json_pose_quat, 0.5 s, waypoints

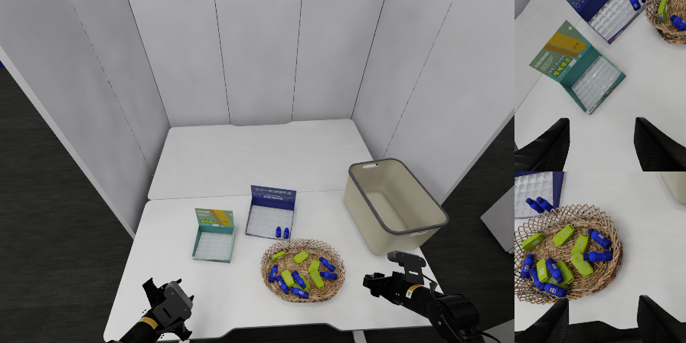R 163 -274 283, 58 17 -80, -15 -94 -30, 51. L 164 248 289, 74 -26 -61, -63 -57 -53, 49. Camera -90 43 994, 70 -1 -72, -5 -100 -3
{"right": {"position": [0.163, -0.274, 0.283], "rotation": [0.125, -0.941, 0.118, -0.291], "gripper": 0.051}, "left": {"position": [0.164, 0.248, 0.289], "rotation": [0.084, -0.773, 0.457, -0.432], "gripper": 0.049}}

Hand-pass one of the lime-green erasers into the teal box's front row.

{"right": {"position": [0.271, -0.225, 0.273], "rotation": [0.128, -0.932, 0.310, -0.138]}, "left": {"position": [0.225, 0.172, 0.278], "rotation": [0.162, -0.521, 0.758, -0.358], "gripper": 0.048}}
